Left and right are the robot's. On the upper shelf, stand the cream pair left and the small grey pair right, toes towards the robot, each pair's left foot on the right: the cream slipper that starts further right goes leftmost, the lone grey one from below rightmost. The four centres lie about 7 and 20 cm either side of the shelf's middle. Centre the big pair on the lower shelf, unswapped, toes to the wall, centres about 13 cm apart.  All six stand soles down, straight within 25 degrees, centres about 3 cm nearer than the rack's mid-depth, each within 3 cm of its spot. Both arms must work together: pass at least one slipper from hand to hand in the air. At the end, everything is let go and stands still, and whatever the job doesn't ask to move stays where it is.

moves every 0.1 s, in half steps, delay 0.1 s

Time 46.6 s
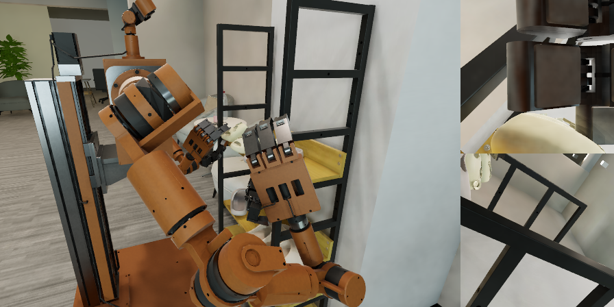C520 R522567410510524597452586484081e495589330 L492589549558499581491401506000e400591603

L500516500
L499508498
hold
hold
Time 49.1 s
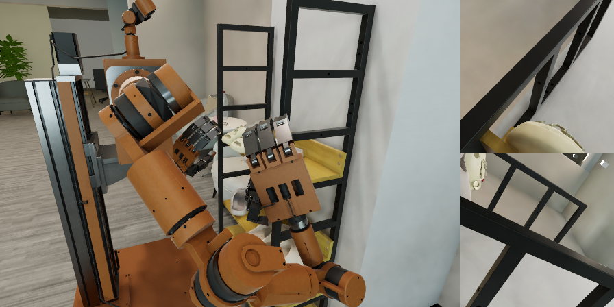C520 R522567410510524597452586484081e495589330 L476600542554502584495400506105e391596596

L493610488498480532500e455530432
L500608488499480533500e461526430
L507608489497478534500
L523606484498478536500
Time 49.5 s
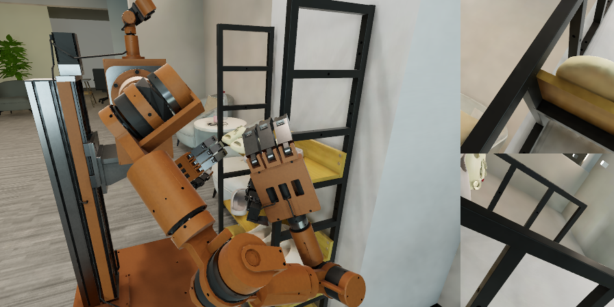C520 R522567410510524597452586484081e495589330 L476624540538514591518402508107e384602583

L537602480499478538500
L552596478496478540500
L563588477494478541500
L569586480492480542500
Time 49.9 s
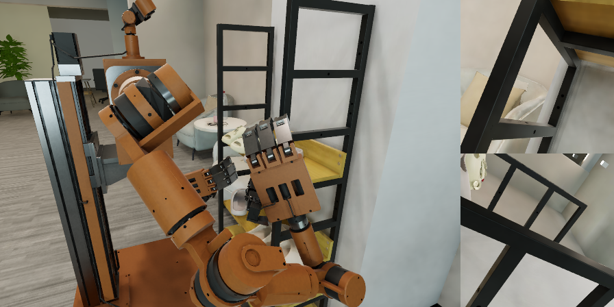C520 R522567410510524597452586484081e495589330 L486647535514525596546413516107e386606566

L569586482492482545500
L566584486491484547500
L566584489489486548500
L561580494488488547500e539492444
